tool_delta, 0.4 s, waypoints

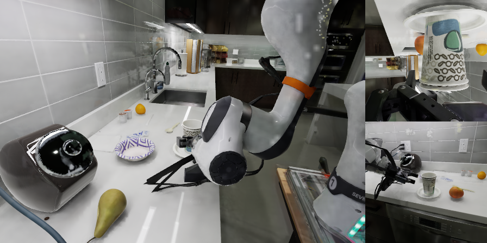R 62 323 589, -8 34 94, -100 -1 -8, 89. Camera 422, 1 40 92, 100 -4 0

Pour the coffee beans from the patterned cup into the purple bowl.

R509502499499501499499
